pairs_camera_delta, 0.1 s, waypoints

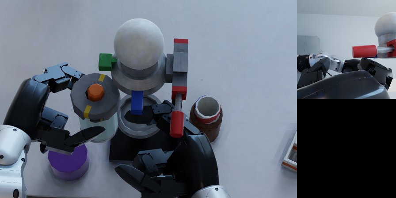R -24 51 734, -88 -32 -35, 14 -87 47, 59, tips -17 40 128, -19 110 126, -50 35 57. L -72 12 808, 96 2 29, -13 -87 48, 52, tips 9 49 127, 11 111 135, 44 38 56. Camera 863, 0 -46 -89

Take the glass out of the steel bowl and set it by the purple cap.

R: position x=-1 y=+1 z=+0 rotation rx=+0.1 ry=-0.4 rz=+0.5 grip=+5 thumb thumb_x=+0 thumb_y=+1 thumb_z=+0 index index_x=+0 index_y=-1 index_z=+0 | L: position x=-19 y=+14 z=-13 rotation rx=+0.8 ry=+0.3 rz=-0.8 grip=-44
